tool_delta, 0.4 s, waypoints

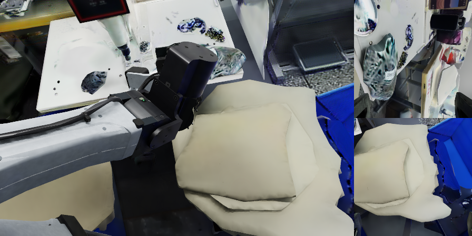R 306 247 162, 8 88 47, 98 1 -18, 98. L -34 401 344, 0 45 90, -6 -89 44, 80. Camera 568, -9 88 47, 100 10 0

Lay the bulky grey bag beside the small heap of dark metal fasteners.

R500500500 L518465492513508511501
